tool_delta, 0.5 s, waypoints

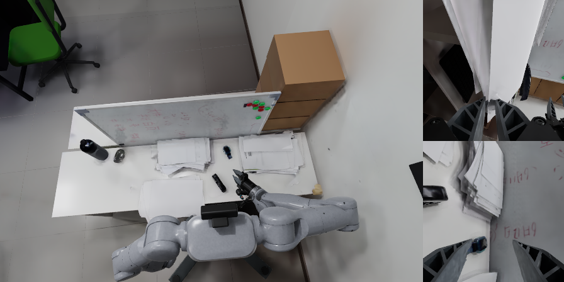R 110 1199 244, -59 40 70, -3 -88 47, 44. L -121 1375 24, 52 29 80, 1 -94 33, 9. Camera 1357, -1 94 34, 100 1 0

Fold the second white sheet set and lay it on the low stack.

R500500500500500500501 L499496498490499501491
